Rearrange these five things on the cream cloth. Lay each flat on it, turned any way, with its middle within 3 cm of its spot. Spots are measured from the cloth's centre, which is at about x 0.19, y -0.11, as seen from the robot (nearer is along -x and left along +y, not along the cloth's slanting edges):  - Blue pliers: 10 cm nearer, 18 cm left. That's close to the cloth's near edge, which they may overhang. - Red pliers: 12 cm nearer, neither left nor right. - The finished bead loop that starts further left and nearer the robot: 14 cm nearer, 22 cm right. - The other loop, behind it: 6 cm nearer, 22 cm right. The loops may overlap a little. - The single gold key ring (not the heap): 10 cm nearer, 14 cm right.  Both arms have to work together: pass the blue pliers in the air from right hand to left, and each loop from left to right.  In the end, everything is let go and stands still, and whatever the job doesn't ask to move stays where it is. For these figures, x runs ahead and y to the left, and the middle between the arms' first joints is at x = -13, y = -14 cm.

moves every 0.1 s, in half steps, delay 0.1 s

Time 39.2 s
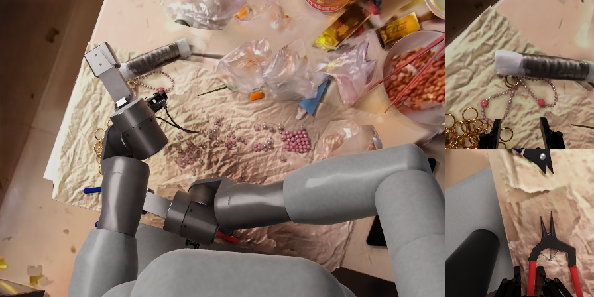C579 R493819270501600500539499592022e560712278 L466810331493593537582484555057e457733231

L523502536488464501500
L519500535488468505500
L522500530488472503500
L516498525492480503500
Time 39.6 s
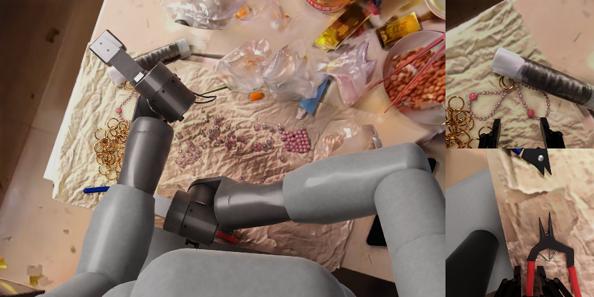C579 R493819271501600500539499592022e560712278 L470811337484595525565491575057e460730246

L512498521494484502500
L511500515494486500500
L509498517496486502500
L509500515496486502500
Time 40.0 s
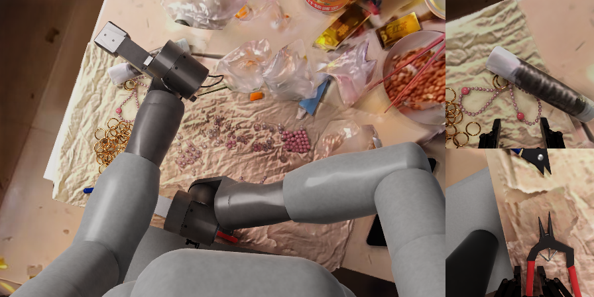C579 R493819271501600500539499592022e560712278 L472812340481596520557494582057e460726256

L507498512496492502500
L507498512496492502500
L509500511496488500500
L503498510498494502500
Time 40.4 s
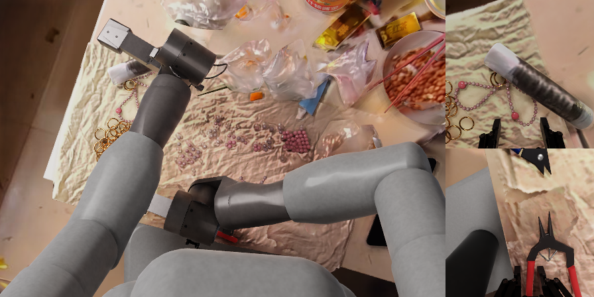C579 R493819271501600500539499592022e560712278 L473812342479597514549498587057e460722263

L500496506
L504500500
L504500500
L504500500
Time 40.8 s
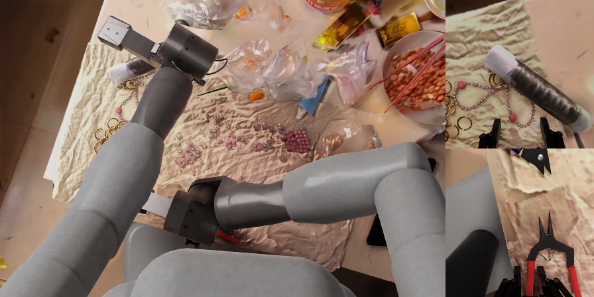C579 R493819271501600500539499592022e560712278 L473812343478597514548498588057e460720266

L504498502
L504498502
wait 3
L500506500
L500512500500496498500
L500512498
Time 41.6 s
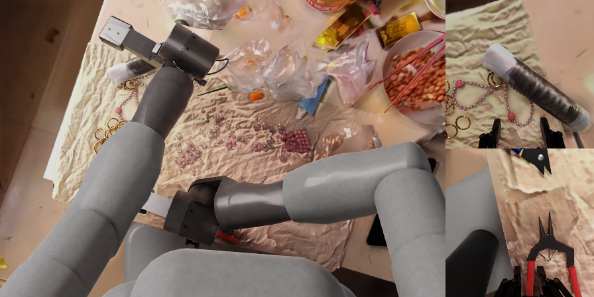C579 R493819271501600500539499592022e560712278 L474813343478597514547498588057e460720267

L498510500
L500512500500498500500
L500512500
L498512502
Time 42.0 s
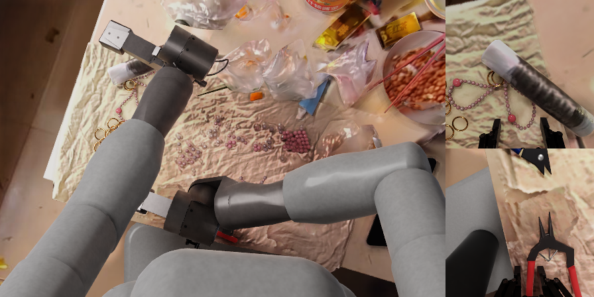C579 R493819271501600500539499592022e560712278 L474816342479597513545498589057e460718269

L498512502
L496510502
L496506500
L496502500
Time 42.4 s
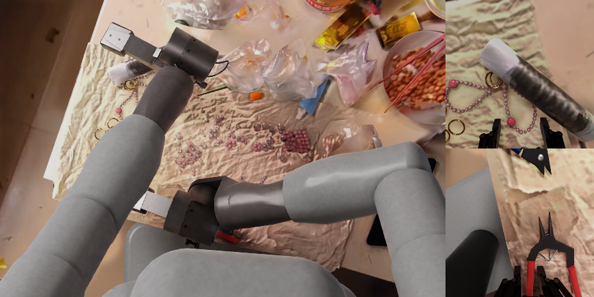C579 R493819271501600500539499592022e560712278 L474818342479597513545498589057e460716271

L498502500
L498504500e499490512
L500504502e499488512
L490504503
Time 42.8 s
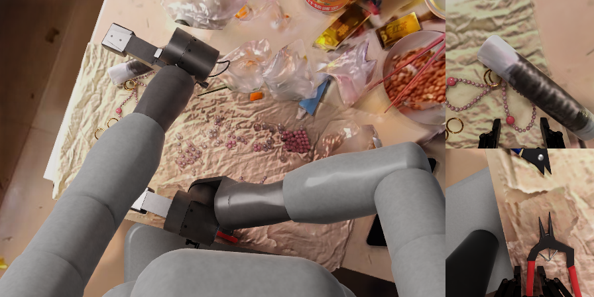C579 R493819271501600500539499592022e560712278 L475818343479597513545498589057e460716272

L500500500
L500500500
hold
hold
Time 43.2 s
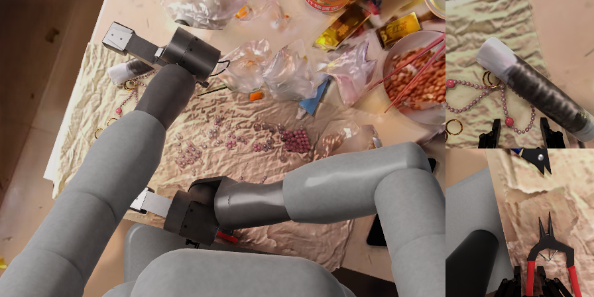C579 R493819271501600500539499592022e560712278 L474818343478597513545498589057e460715273

hold
hold
L496500498
L492500497
L490502497500500500495
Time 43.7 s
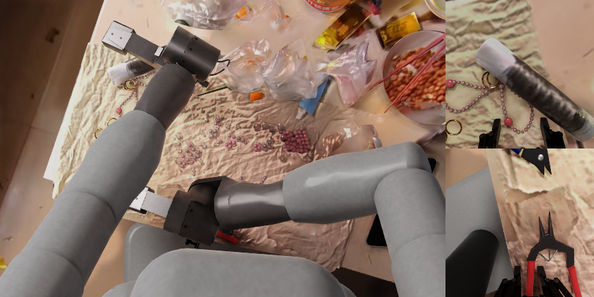C579 R493819271501600500539499592022e560712278 L474817343479597514545497589057e460715272

L494502496500500500495
L498502498500500500494
L498502498500500502494
L496502498498500502494
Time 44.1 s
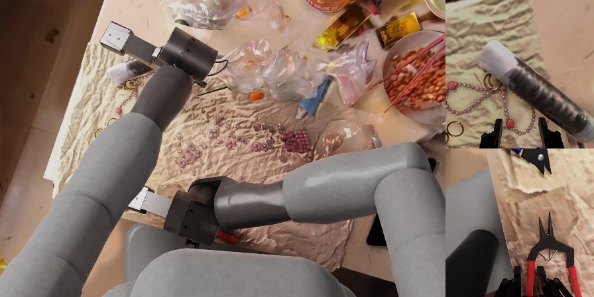C579 R493819271501600500539499592022e560712278 L473818343479597514545497589051e459716272

L498500498500500500494
L500500500500500500494
L498502496500500500494
L500500500500500500494
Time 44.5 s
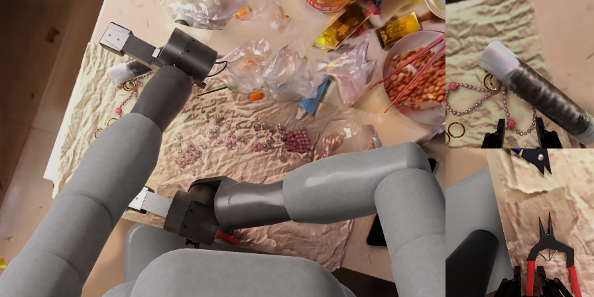C579 R493819271501600500539499592022e560712278 L474818343479597514546497589042e459716272

L498502500500500500494
L498502498500500500494
L500500498500500500495
L498502498498500500495
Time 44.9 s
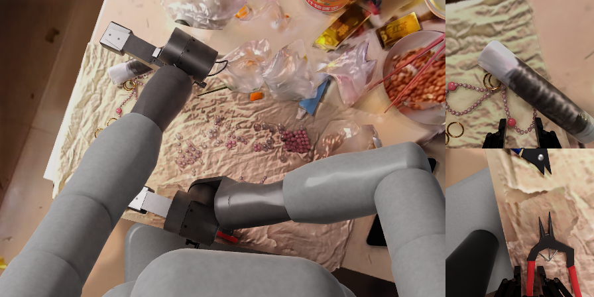C579 R493819271501600500539499592022e560712278 L473818343479597514546497589041e459716272

L502498494498500500507
L505496490
L513482483
L516468477
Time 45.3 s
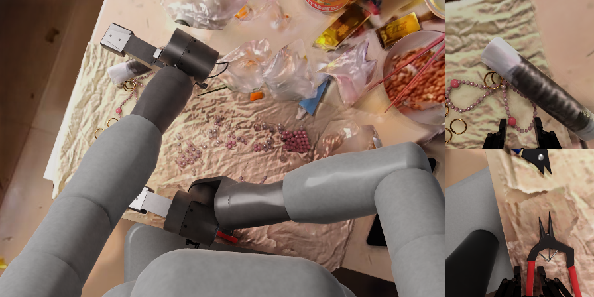C579 R493819271501600500539499592022e560712278 L474817341478597513546499589039e458717271

L519466483502500500507e465518483
L515472487e465508495
L500500500500500500500
L500500500500500500507
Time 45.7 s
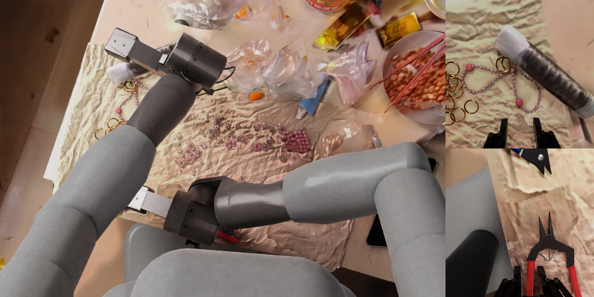C579 R493819271501600500539499592022e560712278 L477812338479597512545498589036e453720268

L498494496
L504494502
L500500500500500500507
hold
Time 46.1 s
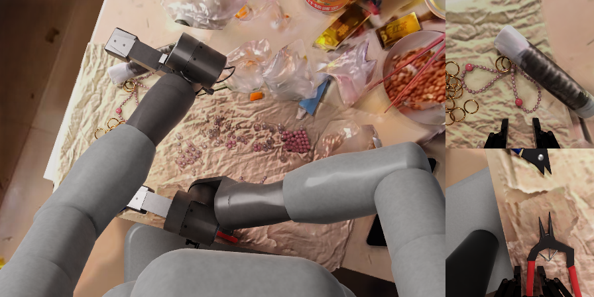C579 R493819271501600500539499592022e560712278 L477811337478597512545499589033e452720268

hold
L500498500500500500507
hold
hold
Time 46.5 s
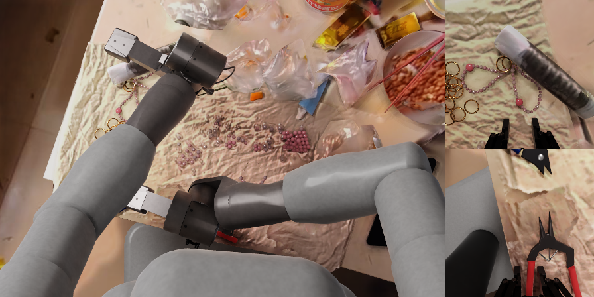C579 R493819271501600500539499592022e560712278 L477811337478597512545499589030e452720268

L500500500500500500507
hold
hold
L500500500500500500507
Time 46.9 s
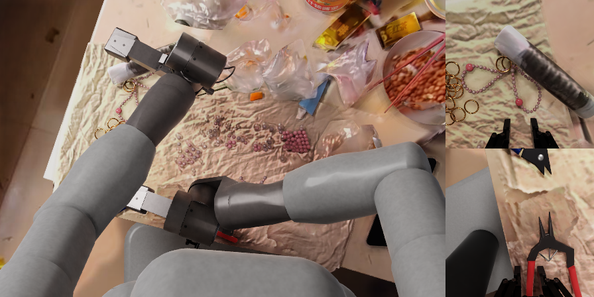C579 R493819271501600500539499592022e560712278 L477811337478597512545499589028e452720268

hold
hold
L500500500500500500507
hold
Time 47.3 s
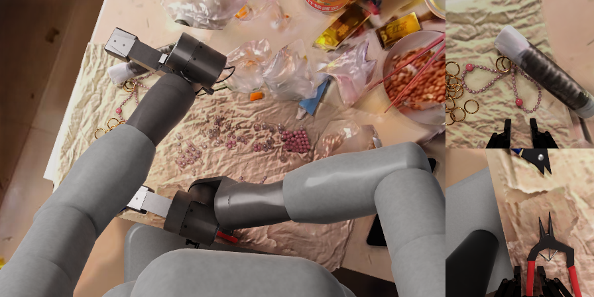C579 R493819271501600500539499592022e560712278 L477811337478597512545499589025e452720268

hold
L500500500500500500507
hold
hold
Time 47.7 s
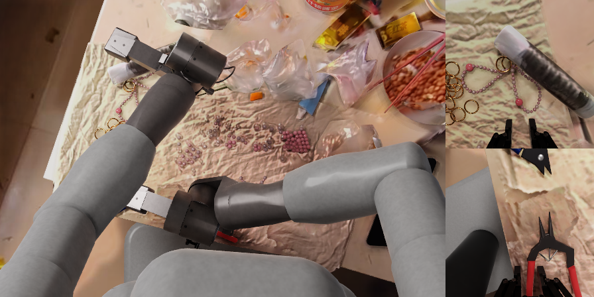C579 R493819271501600500539499592022e560712278 L477811337478597512545499589022e452720268

L500500500500500500507
hold
hold
L500500500500500500507
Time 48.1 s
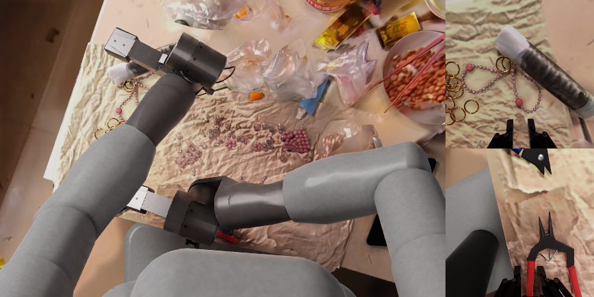C579 R493819271501600500539499592022e560712278 L477811337478597512545499589020e452720268

hold
hold
L500500500500500500507
hold
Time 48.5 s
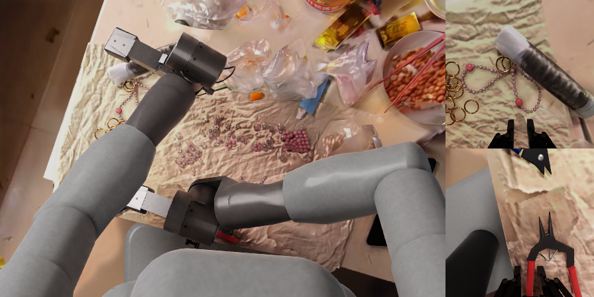C579 R493819271501600500539499592022e560712278 L477811337478597512545499589018e452720268

hold
L500500500500500500507
hold
hold
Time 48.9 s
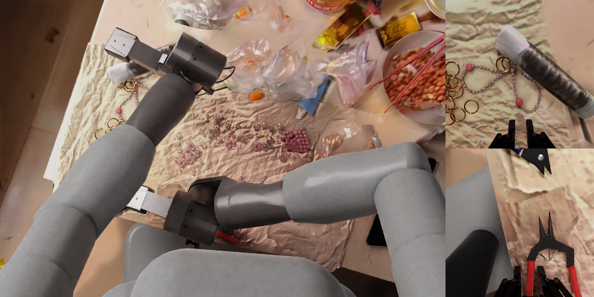C579 R493819271501600500539499592022e560712278 L477811337478597512545499589015e452720268

L500500500500500500507
hold
hold
L500500500500500500507
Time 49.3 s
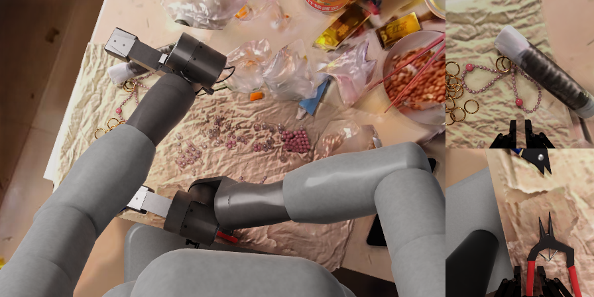C579 R493819271501600500539499592022e560712278 L477811337478597512545499589012e452720268

hold
hold
L500500500500500500507
hold
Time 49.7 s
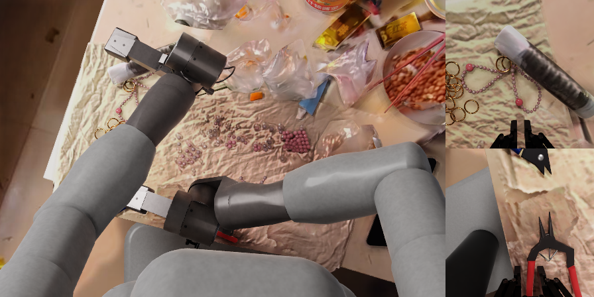C579 R493819271501600500539499592022e560712278 L477811337478597512545499589009e452720268

hold
L500500500500500500507
hold
hold
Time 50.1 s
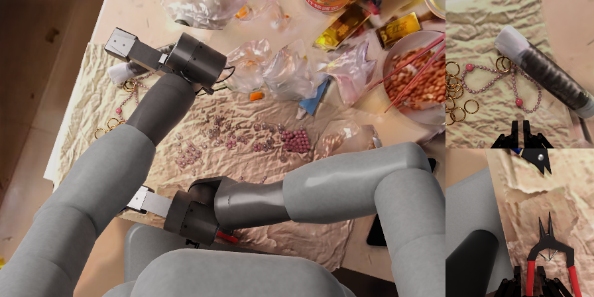C579 R493819271501600500539499592022e560712278 L477811337478597512545499589006e452720268

L500500500500500500507
hold
hold
L500500500500500500507
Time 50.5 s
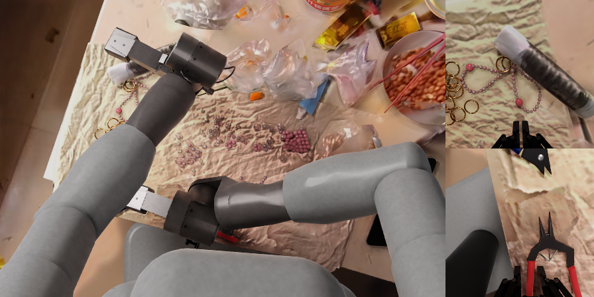C579 R493819271501600500539499592022e560712278 L477811337478597512545499589004e452720268

hold
hold
L500500500500500500507
hold
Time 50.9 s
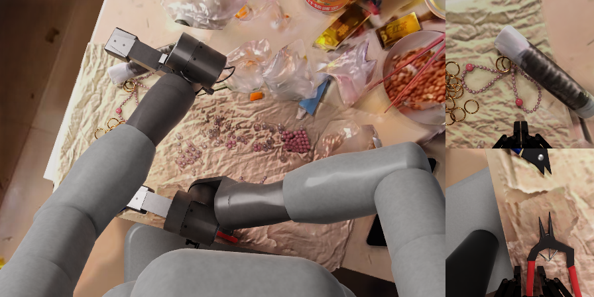C579 R493819271501600500539499592022e560712278 L477811337478597512545499589001e452720268

hold
hold
hold
L498502502500500500540
L496502504500500498540
